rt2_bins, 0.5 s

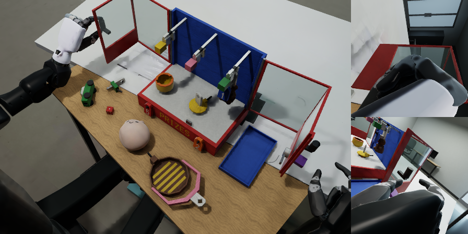R 579 -416 198, 60 80 2, 69 -52 50, 32, tips -22 105 164, -24 157 181, -27 98 112, -47 103 114, -63 103 107. L 551 349 181, 89 -41 -18, 16 -8 98, 38, tips 48 109 158, 50 169 163, 42 111 102, 62 113 95, 78 117 89. Camera 156 -340 821, 40 37 -84, 68 -74 0

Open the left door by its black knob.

0 128 128 128 128 128 128 119 128 128 128 128 129 128 128 128 128 128 128 128 128 128 128 139 134 128 128 128 132 175 128 128 128 128 128 128 128 128 128 128 128 128 128 128 128
